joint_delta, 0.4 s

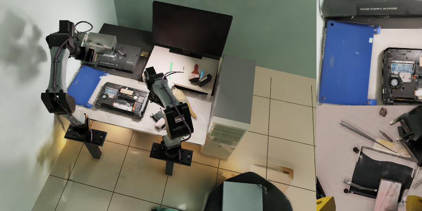R joints 33 77 59 -66 11 52, 213 -127 121, 18 -10 -98, -33 -94 4, 55. L joints 13 77 97 -83 6 11, 275 276 306, 47 -1 -88, 1 -100 1, 94. Camera -473 -274 1284, 49 12 -86, 23 -97 0

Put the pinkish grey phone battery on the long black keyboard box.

R645385380478561762501
